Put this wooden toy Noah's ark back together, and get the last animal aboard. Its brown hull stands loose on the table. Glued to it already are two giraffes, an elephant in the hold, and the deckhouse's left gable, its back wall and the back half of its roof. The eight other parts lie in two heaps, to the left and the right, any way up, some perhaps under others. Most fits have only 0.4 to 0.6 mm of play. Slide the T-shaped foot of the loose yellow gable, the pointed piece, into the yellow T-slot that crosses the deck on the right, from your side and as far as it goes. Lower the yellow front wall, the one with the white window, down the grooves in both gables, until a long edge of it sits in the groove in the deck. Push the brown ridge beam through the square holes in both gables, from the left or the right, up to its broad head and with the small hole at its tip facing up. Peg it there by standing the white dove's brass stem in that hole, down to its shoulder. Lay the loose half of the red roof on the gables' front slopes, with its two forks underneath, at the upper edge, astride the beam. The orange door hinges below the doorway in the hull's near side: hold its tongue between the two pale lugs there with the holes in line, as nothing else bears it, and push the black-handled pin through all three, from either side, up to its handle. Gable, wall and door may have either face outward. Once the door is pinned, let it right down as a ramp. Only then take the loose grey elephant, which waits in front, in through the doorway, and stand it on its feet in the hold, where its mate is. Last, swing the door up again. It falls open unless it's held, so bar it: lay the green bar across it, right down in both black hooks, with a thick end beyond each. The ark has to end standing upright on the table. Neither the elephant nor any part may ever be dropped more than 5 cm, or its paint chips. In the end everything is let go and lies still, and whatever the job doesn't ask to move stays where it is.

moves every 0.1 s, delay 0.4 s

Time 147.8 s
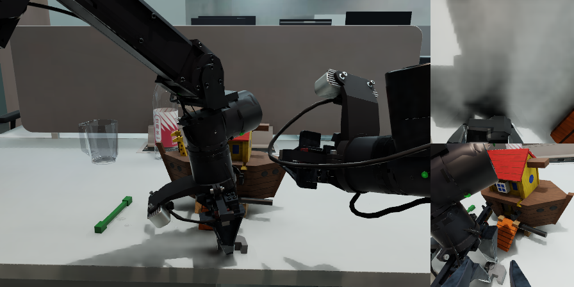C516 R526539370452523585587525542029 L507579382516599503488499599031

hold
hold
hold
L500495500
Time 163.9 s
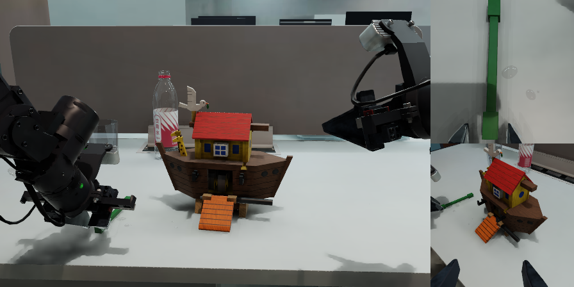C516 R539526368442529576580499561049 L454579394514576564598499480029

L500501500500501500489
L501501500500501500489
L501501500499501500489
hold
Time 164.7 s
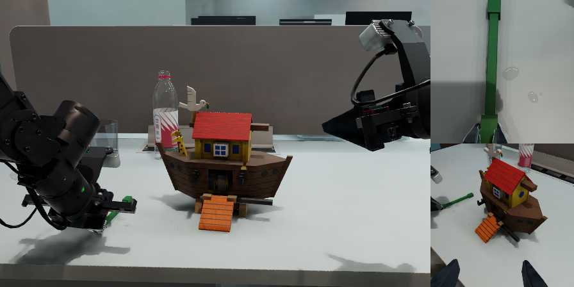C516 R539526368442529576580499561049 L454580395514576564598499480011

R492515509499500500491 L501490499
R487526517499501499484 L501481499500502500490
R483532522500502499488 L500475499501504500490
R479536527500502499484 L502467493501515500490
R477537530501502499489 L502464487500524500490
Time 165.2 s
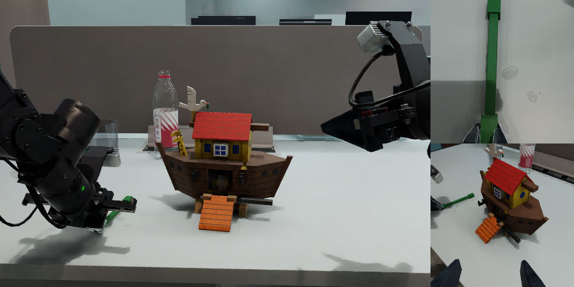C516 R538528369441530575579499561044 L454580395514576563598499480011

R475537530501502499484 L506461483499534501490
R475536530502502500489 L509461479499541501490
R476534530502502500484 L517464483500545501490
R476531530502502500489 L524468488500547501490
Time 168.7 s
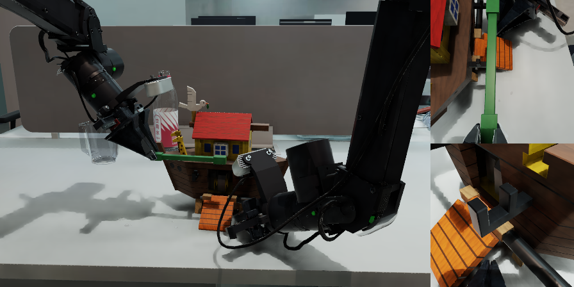C516 R510574402445539573579498561000 L475553406565575486480499402011

R494484491508517506500
R494481495508515506500
R493480499507514506500
R492479502508513506500
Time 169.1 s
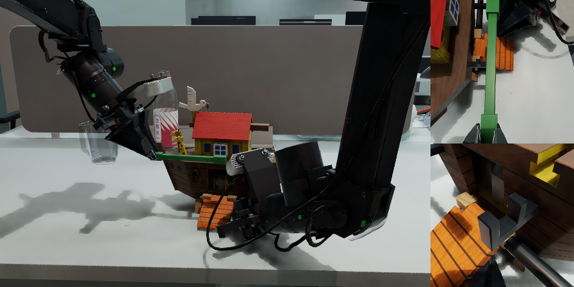C516 R509573403453537581586497551000 L475553406565575486480499402012

R494482507507513505500
R499486510506515503500
R500490510505513502500 L508500500
R501493508505510501500 L516500500
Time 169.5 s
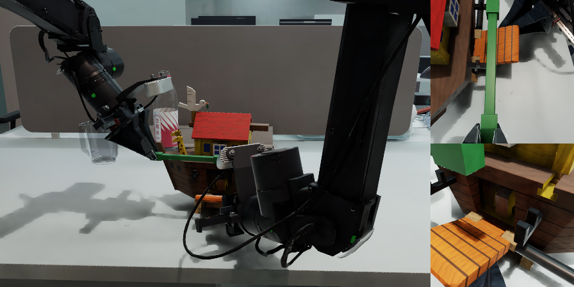C516 R507568400467528590594497535000 L475553406565575486480499402012

R502496507503507500500 L526501499
R502497505502505500500 L530503500
R501499503501503499500 L524508501
L515514503
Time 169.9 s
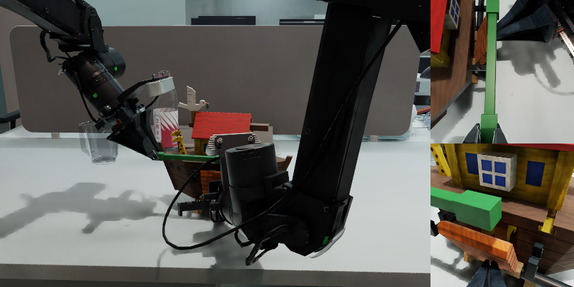C516 R504562403482517597598499518000 L477553405565575486480499402012

L504516503
L499515503
L498510503
L498507503
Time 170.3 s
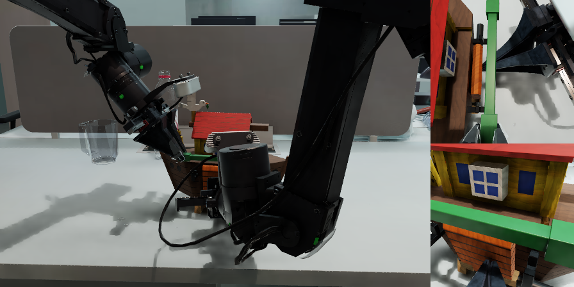C516 R505561404487515598599500513000 L488553404565574485478500402012

L498505502
L498505502
L498506502
L498504501
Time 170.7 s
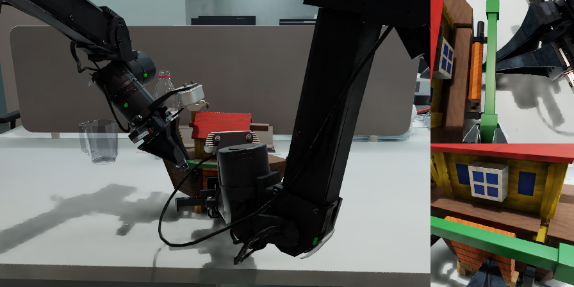C516 R505561404488515598599499513000 L489556404566574486479500402012

L499502501
hold
hold
hold
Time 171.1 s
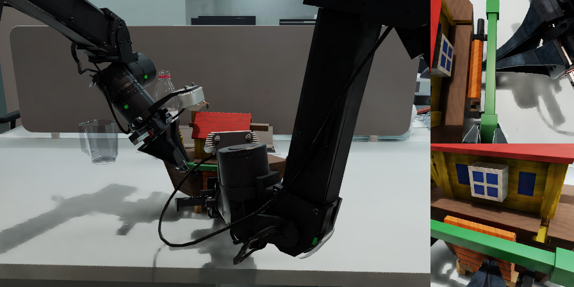C516 R505561405488515598599499512000 L489557404565575485479499402012

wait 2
L498500502
L496500504501501500490
L497501504
L499502502
hold
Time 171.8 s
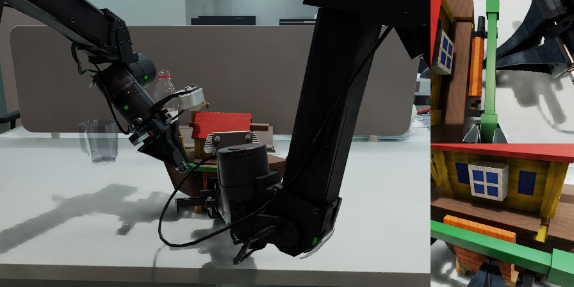C516 R505561405488515598599499512000 L488558405564575486479499402012

hold
hold
hold
hold
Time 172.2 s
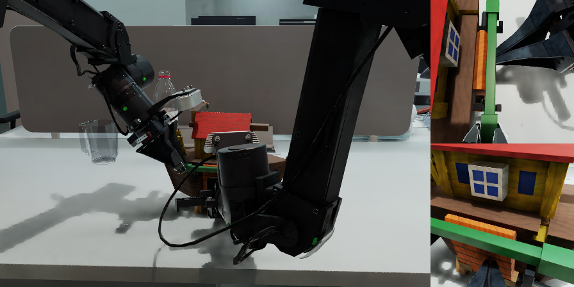C516 R505561405488515598599499512000 L487558406564575486480499402012

hold
L500500499
L501500498
L501500498
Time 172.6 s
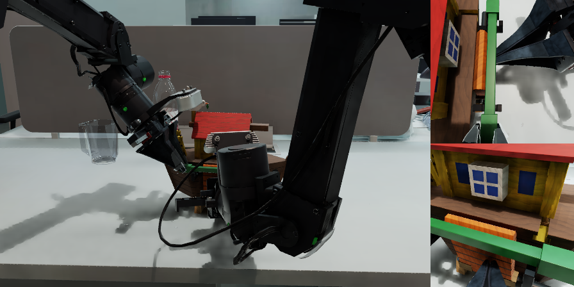C516 R505561405488515598599499512000 L487558406564575486479500402012

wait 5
L500502500
L500504501
L500504501
L500502500
L500502500
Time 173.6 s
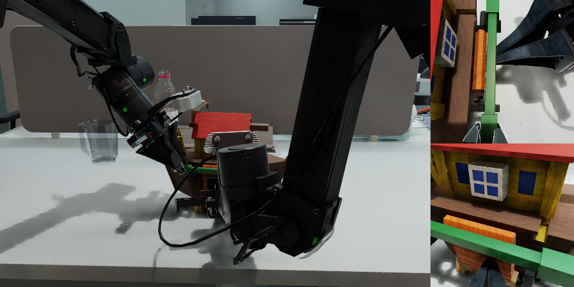C516 R505561405488515598599499512000 L487559406564575486479500402012

L500502500
hold
hold
hold
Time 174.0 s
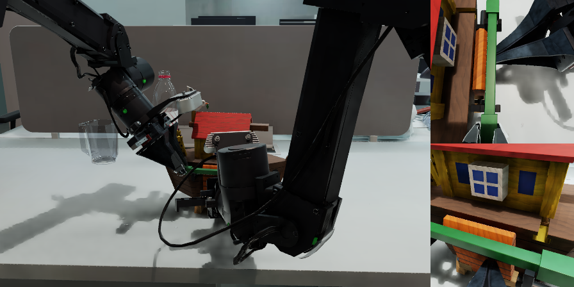C516 R505561405488515598599499512000 L487559406564575486479500402012

L500503500
L500505500
L500505500
L500505500
L500503500
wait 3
L500501500500500500514
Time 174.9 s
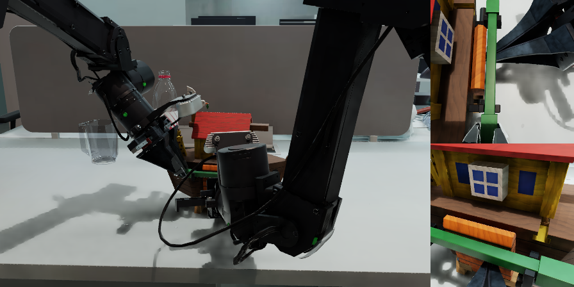C516 R505561405488515598599499512000 L488561406564575486479500402012

L500501500500500500506
R501499496 L497497501
R502499491 L494492504
R503496485500499500514 L489487502501499499508
R504492481500499501512 L485483500500498499508
R510485477500496501520 L482477491501493496514
